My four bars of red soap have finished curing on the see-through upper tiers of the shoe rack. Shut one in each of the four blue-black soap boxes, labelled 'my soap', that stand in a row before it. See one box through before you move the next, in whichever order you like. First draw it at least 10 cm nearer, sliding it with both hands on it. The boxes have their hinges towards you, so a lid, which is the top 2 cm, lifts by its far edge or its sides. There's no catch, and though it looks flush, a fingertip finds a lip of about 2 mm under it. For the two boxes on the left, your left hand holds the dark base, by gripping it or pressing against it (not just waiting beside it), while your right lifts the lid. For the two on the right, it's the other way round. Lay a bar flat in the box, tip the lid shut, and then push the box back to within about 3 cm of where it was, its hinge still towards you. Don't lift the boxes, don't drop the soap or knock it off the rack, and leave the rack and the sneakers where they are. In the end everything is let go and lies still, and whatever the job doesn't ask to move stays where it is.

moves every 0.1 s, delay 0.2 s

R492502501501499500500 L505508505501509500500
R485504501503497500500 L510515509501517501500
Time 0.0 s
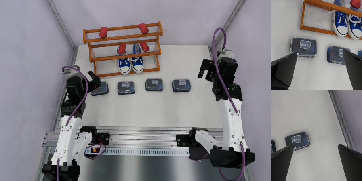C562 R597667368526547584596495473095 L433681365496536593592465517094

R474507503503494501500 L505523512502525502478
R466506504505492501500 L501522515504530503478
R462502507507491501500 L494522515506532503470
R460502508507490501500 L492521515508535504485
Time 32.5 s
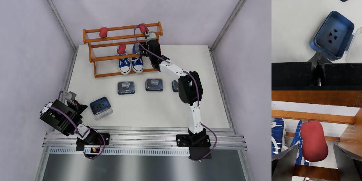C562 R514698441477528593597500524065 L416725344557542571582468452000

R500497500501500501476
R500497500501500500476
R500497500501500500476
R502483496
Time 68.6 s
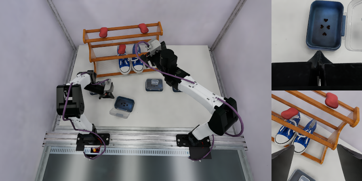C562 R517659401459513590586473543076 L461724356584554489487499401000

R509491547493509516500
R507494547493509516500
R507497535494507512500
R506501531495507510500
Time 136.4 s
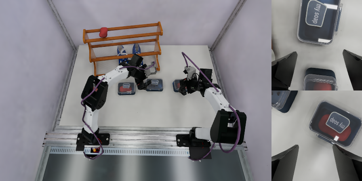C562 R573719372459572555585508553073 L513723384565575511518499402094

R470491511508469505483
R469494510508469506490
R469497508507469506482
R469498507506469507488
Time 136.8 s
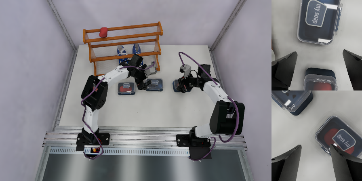C562 R567719376444569546569508572055 L513723384565575511518499402094

R470498507506469507479
R469499506506469507487
R469500504506469508479
R469500502505470508487
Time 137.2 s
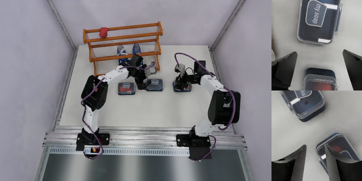C562 R560721380431565532547507588031 L513723384565575511518499402094

R471500500504471508480
R473498498503474508488
R477496496502478508492
R483495496502484506492
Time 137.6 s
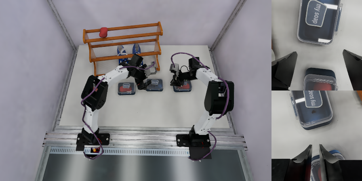C562 R553724383423562515523505597008 L513723384565575511518499402094

R487493498501488505493
R489493501502491504500
R490493503501493503500
R490494503501494503500
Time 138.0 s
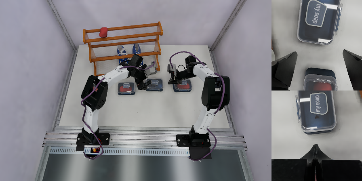C562 R551724385421561508511502599000 L513723384565575511518499402094

R491495502500494503500
R492495500500495503500
R493495498499496503500
R493495495499497503500
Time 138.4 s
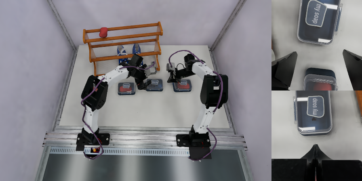C562 R550724387421561506508500600000 L513723384565575511518499402094

R494494495499498503500
R494494496499498503500
R494494496499498503500
R494495496499498503500
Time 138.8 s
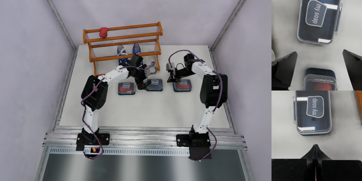C562 R550725387421561505507500600000 L513723384565575511518499402094

R495495497499498503500
R497496499
R499497500
hold
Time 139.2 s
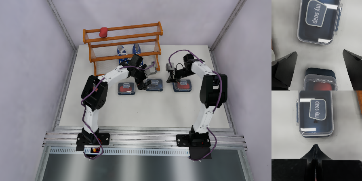C562 R548723386420560503505501600000 L513723384565575511518499402094

R500502500
R501503500
R501502501
hold
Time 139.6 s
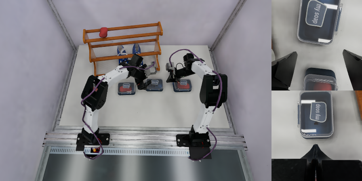C562 R548723386419559503504501600000 L513723384565575511518499402094

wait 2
R500505502501500499500 L502512502500498500500
R500509503502500499500 L504525504501496500500
R499515500 L505533502501496501500
R499520497500499499500 L504543496498497503500
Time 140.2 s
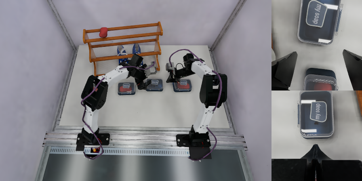C562 R548723386419559503504501600000 L513722385566574513519501402094

R499523495 L502537494495499505500
R498524494 L500525495495500504500
R498523495499498499500 L500514497495502503500
R497522495 L501506500496504501500
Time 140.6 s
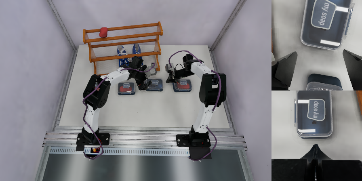C562 R548727387419559503504501600000 L513730387564575515521501402094

R497520496 L506503498496508501500
R496520495 L508506492495511501500
R496518494498500499500 L511509485494516501500
R496517494 L513510481494518502500
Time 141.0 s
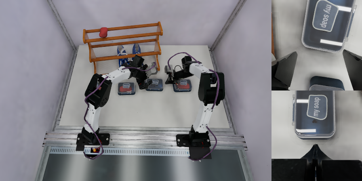C562 R547731387419559502503501600000 L515729389565575513518501402094

R497514493497501499500 L512511480494516502500
R498511494 L510509483495513501500
R499508494497501499500 L508508486495510501500
R499506495 L509505489496509500500
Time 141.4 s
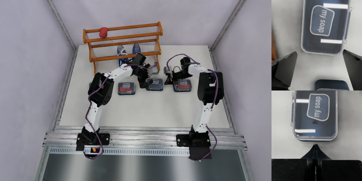C562 R546733387419559502503500600000 L518729389565576506508501400094

R499506495498500499500 L510504491497508500500
R499505496 L510505491497508500500
R498504497 L510505491497507500500
R498503497499500499500 L509506490497506500500
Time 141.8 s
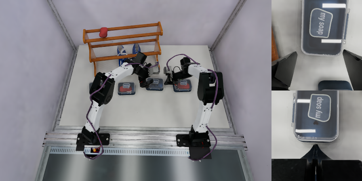C562 R546734387419559502503500600000 L519728391566575504504502400094

R498503497 L507508488496506500500
R499503497 L506509486496505501500
R499503497 L506509486495505501500
R500503498 L506509486495505501500
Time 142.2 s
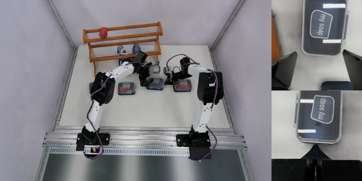C562 R546734387419559502503500600000 L520727392566575503502503400094

R500502498 L506509486495505501500
R500503498 L505509486496504500500
R500502498 L503506489497503500500
R500502498 L501502494
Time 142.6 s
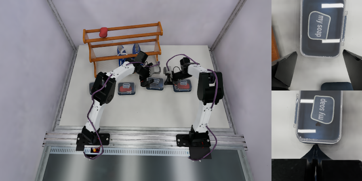C562 R546734387419559502503500600000 L521729390565576500500500400094

R501503497 L499502496
R501503497 L498503498
R501502498 L498503498
L497503498
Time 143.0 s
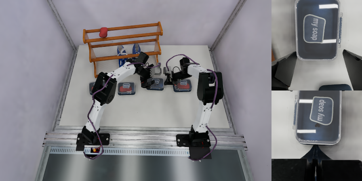C562 R546734386419559502503501600000 L522729389566575498498500400094

L497503498
L498501500
L499498501
L500497503
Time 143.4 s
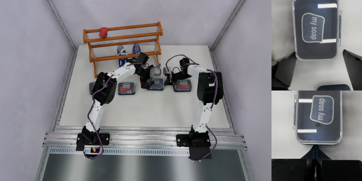C562 R546735386420559502503501600000 L521730387565576497498498400094

L500497502
L500497502
L500497502
L500497502
L500497502
L503498503
L506499504
R500501503 L506499504501499500476
R500503506500499500500 L506498505501499500476
R497503506 L506498505501499500482
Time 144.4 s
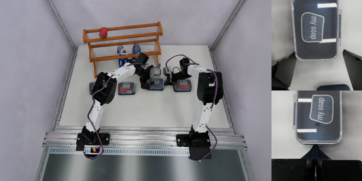C562 R546735386420560502503501600000 L521730387565576497498498400089

R493502506 L505499505501499500487
R492502499500498500500 L505499498501498500487
R491502492500496501500 L506500491501497500487
R492502482500494501500 L506501479501495500490
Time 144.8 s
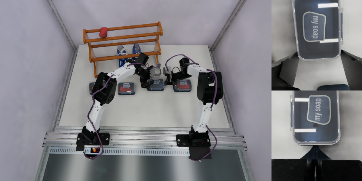C562 R546735387420561501503501600000 L521730387565576497498498400084

R492501470500492502500 L506502467501493500490
R493500461500490502500 L506502456500492500490
R493498456500489503500 L508501451500492500490
R493498456500489503500 L509501451499492500490
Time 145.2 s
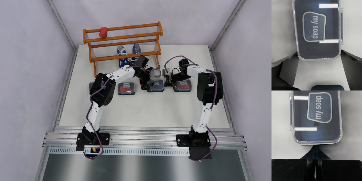C562 R545736382421561499499501600000 L521731382565576502504499400084

R494498455500489503500 L509501451499491499490
R494498454499489503500 L509501452499491499490
R493499453498488503500 L509501451499491498490
R493499457498489503500 L509500457499492498490
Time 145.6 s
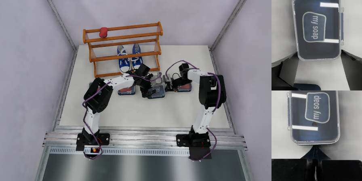C562 R546736371422562494491499600000 L521731368564577508511500401084

R494500460498490503500 L508500462499493498490
R494500469497493503500 L508496474506495499490
R494500477496495502500 L508491483513497500490
R494500483496496502500 L507488489521499502490
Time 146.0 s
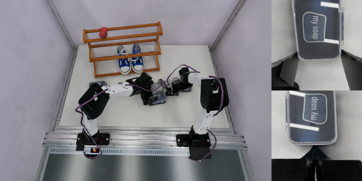C562 R545736363422562489484497599000 L522731357562577512518501402084

R494500485496497502500 L507485493526500502490
R494500487497497502500 L508484494529501503490
R495500487497497502500 L508483495531503503490
R495500489497497502500 L508483496532503503490
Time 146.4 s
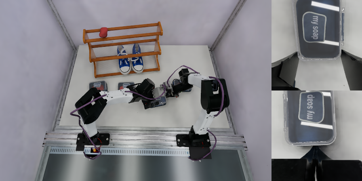C562 R545736362422562488483498598000 L522729354558576528521520404084

R495500490497498502500 L508483496533504503490
R495500490496499502500 L509484496533504503490
R496500491496499502500 L509484495533504503490
R496500491496499502500 L510485494533504504490
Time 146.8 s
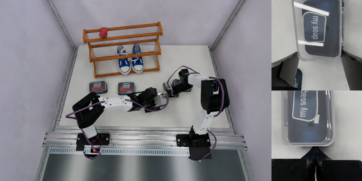C562 R545736361422562487482498598000 L522726352554569548518547413084

R496500492496499502500 L510486493533504504490
R497500492496499502500 L510487492533504504490
R498500493497499502500 L510488491532504503490
R499501494497499502500 L511490492532503503490
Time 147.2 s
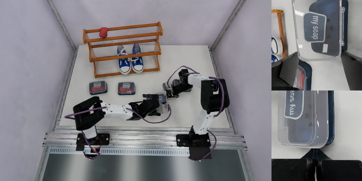C562 R545736360422561486481498598000 L522723350551556565512571430084

R499501495497500502500 L511491491532503503490
R500501495497500502500 L511492490532503503490
R500501495497500502500 L511494490531503503490
R503501496497500502500 L511495490529504503490
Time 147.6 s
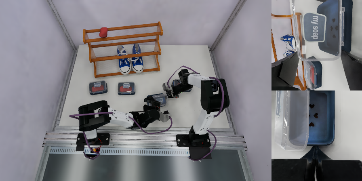C562 R545736360422561486480498598000 L523721347549537579506589455084

R505501496496501502500 L511496491526504503490
R506501496496501502500 L510497493521504502490
R508501496495501502500 L509498493518505502490
R509501496495501501500 L507498493516505502490
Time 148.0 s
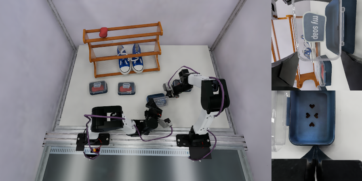C562 R546736360422561486480496598000 L524720344548517586502598480084

R509501497494501501500 L506498493515504502490
R507501498495501501500 L504498494511504502490
R506501500495502501500 L503498495507503501490
R505501502496502501500 L503498496504503501490
